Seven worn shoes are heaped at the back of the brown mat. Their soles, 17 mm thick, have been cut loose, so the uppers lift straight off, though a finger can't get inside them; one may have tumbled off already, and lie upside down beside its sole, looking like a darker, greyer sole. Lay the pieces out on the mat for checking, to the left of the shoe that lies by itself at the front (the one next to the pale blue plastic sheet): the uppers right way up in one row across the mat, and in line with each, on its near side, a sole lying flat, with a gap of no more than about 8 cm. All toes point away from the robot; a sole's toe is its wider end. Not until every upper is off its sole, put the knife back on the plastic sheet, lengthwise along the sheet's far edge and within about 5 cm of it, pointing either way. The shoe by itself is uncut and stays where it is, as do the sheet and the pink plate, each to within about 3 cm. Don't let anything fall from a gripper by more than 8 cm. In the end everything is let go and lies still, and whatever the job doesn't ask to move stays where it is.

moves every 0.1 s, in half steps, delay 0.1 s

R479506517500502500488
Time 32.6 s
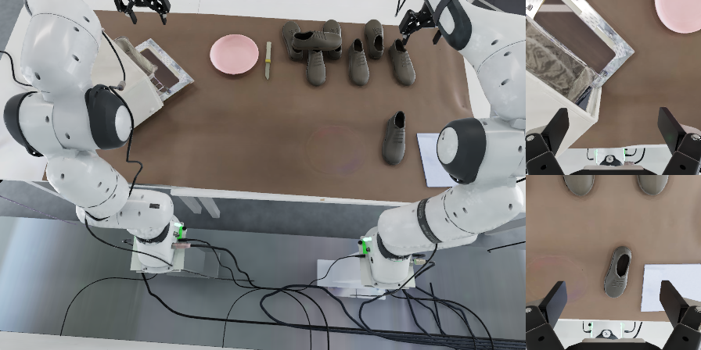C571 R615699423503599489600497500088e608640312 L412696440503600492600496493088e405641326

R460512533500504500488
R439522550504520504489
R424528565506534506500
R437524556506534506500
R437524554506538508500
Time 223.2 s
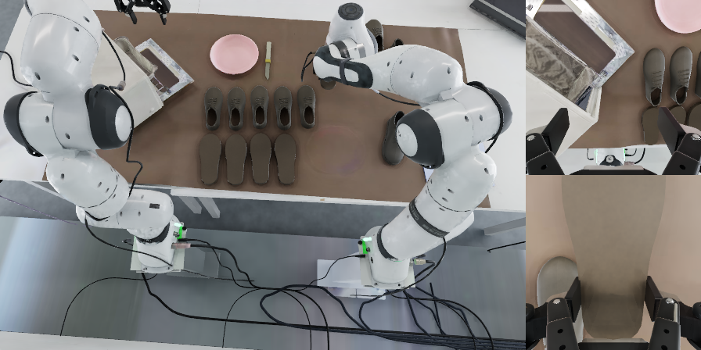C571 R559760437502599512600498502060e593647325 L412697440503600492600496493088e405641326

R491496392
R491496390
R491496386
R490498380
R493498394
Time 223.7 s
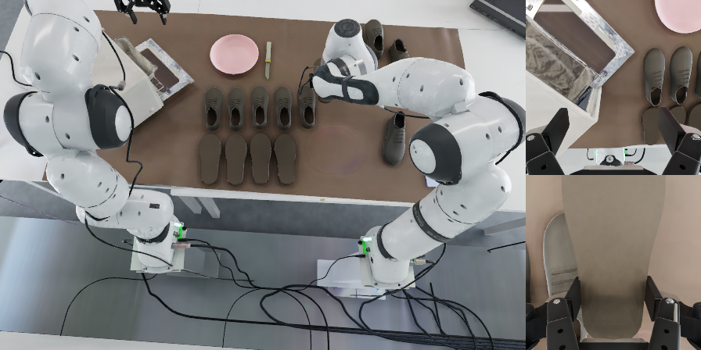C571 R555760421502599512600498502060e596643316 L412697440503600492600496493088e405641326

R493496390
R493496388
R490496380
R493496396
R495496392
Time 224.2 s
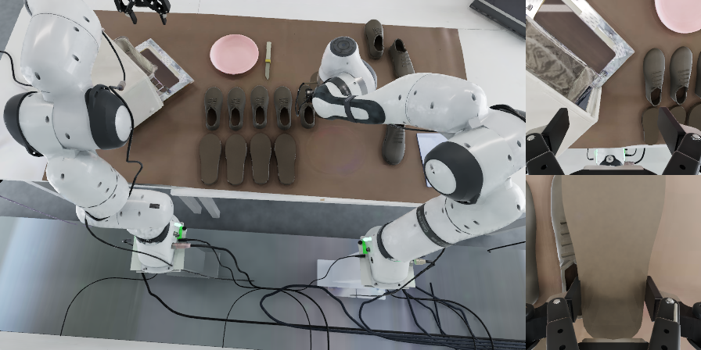C571 R551760406502599512600498502060e600639306 L412697440503600492600496493088e405641326

R497496390
R494498382
R497498398
R497498396
R497498394504502504490
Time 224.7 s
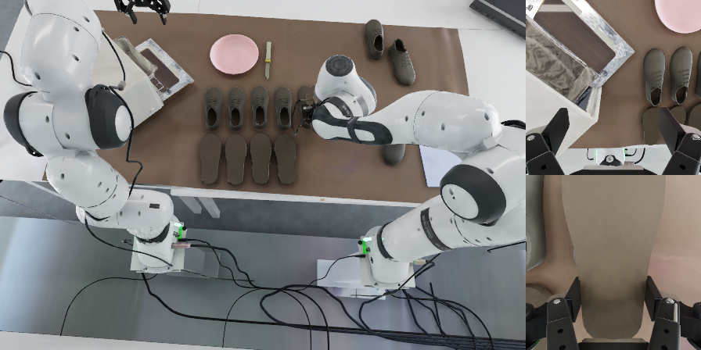C571 R547759391502599512600498502060e604638296 L412697440503600492600496493088e405641326

R495500386
R500500400
R499498396
R501498394
R497500384
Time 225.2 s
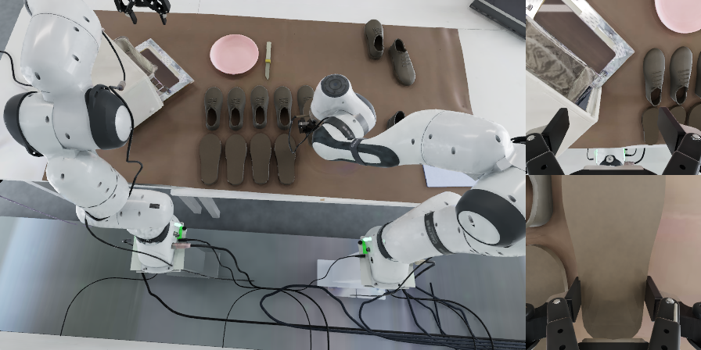C571 R544759376502599513600497502060e608637287 L412697440503600492600496493088e405641326

R501500398
R501510394500502506490
R501518392498502506490
R499526388498502506490
R502522406498504506490
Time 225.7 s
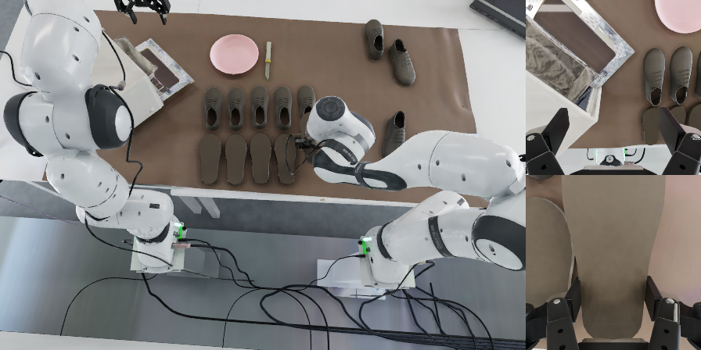C571 R540761361503599513600497503060e611638280 L412697440503600492600496493088e405641326

R508534433499504508490
R513542459501504508490
R514550473499504508490
R512552475499504508490
R511550479498504506490
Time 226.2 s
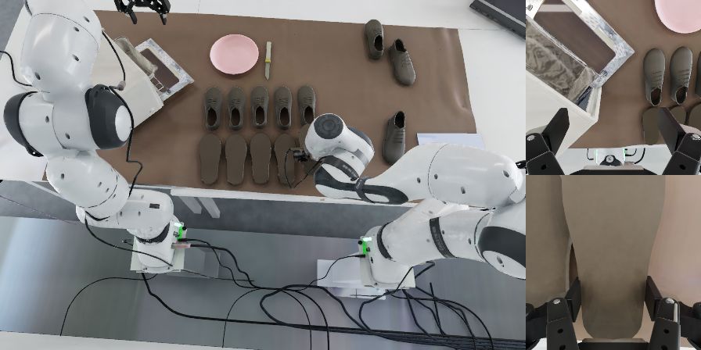C571 R540766355502599514600498503060e612638279 L412697440503600492600496493088e405641326

R509544483498504506490
R511538485
R511534487
R513534489
R513534489
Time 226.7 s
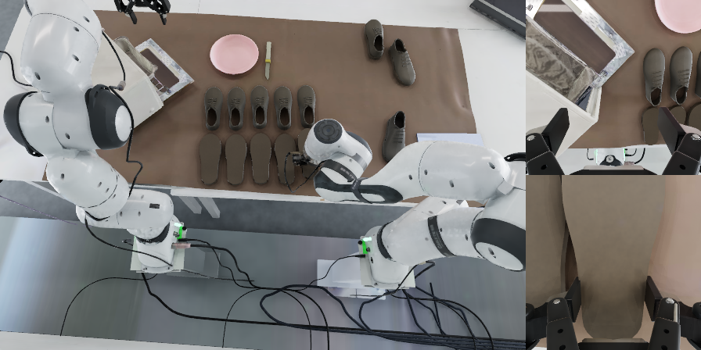C571 R539771354501599513600499503060e609637282 L412697440503600492600496493088e405641326

R515530489
R515522489
R515516489
R515512489
R515510491
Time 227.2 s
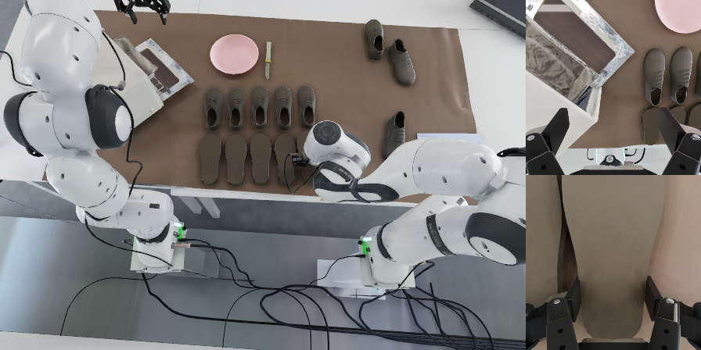C571 R539773354501599512600499502060e607637283 L412697440503600492600496493088e405641326

R515510491
R515510491
R513504491
R508500494
R502494496
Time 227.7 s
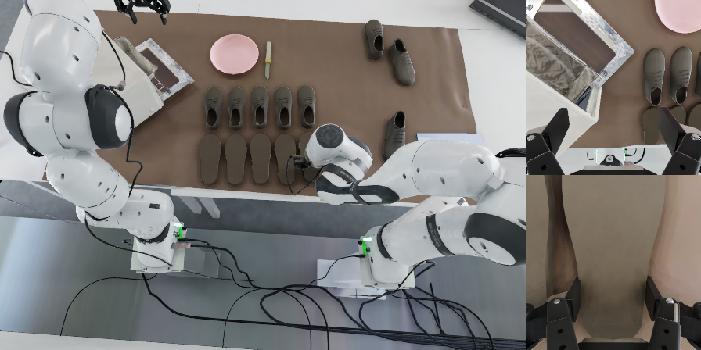C571 R541776353500599513600499502060e607637283 L412697440503600492600496493088e405641326

R500490498
R500492498
R502494498
R502498498
hold
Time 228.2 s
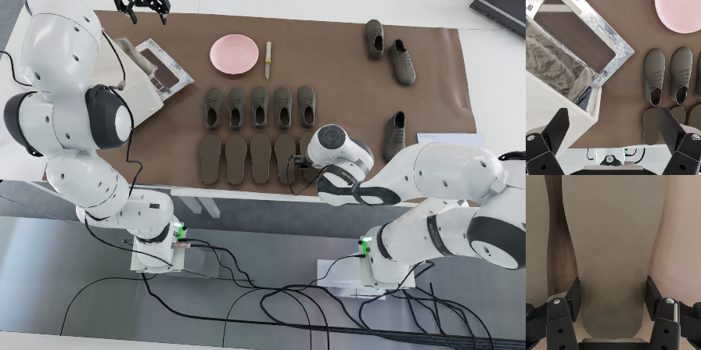C571 R541775353499599514600501501060e608637282 L412697440503600492600496493088e405641326

hold
hold
hold
R500500500498498498514
R500500500498498498510
R498498500500498498510
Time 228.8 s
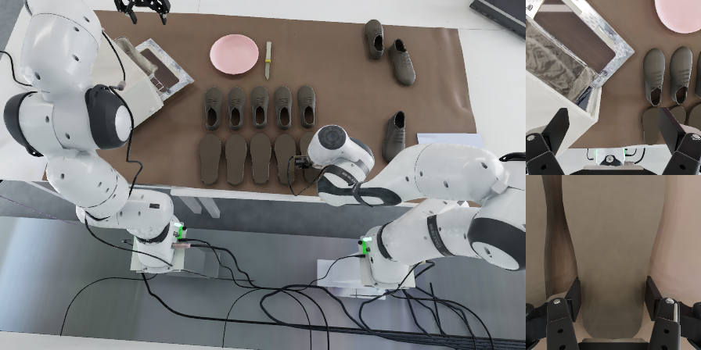C571 R542775352500599513600500500065e608637281 L412697440503600492600496493088e405641326

R496498502500498500505
R496480502
R498464502
R510452525
R523444547
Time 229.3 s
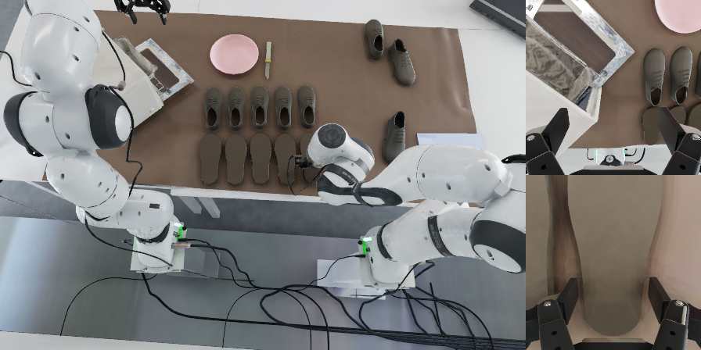C571 R542772353500599513600499501070e610638280 L412697440503600492600496493088e405641326

R534444566
R530462554
R534478562
R537492570
R545498583
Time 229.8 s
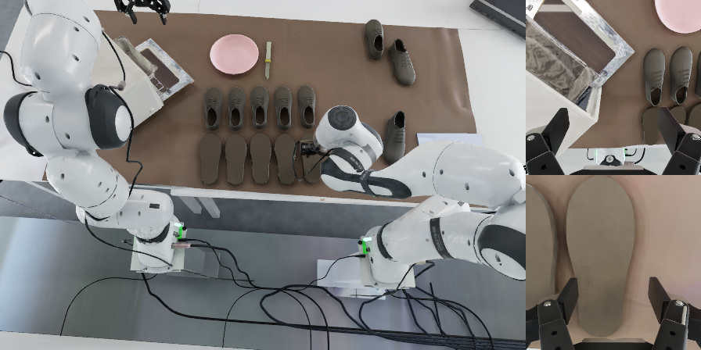C571 R547764363499599514600501502070e613638277 L412697440503600492600496493088e405641326

R539502576
R541506582
R542510586498502494500
R546512597498502494500
R542514586497502492500
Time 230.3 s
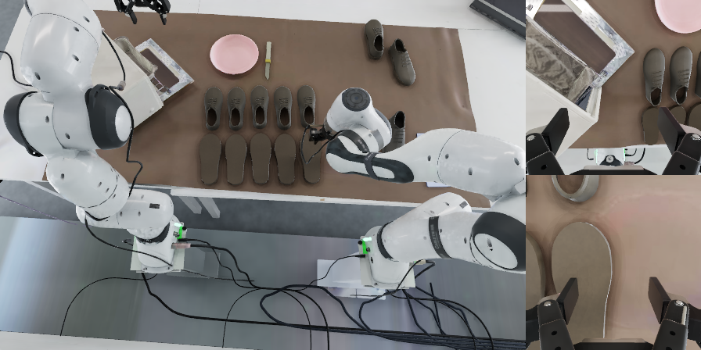C571 R554761375497599514600503500070e612638280 L412697440503600492600496493088e405641326

R544516589499500492500
R546516593499500492500
R553514601499500492500
R546516587499500492500
R548518591499500492500
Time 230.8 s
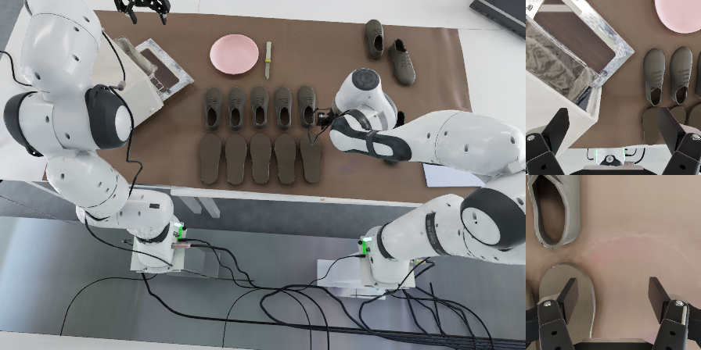C571 R561759389496599514600504499070e609637288 L412697440503600492600496493088e405641326

R550518593499498490500
R557518601499498490500
R550518587499500490500
R552520591497500492500
R554520593497500492500
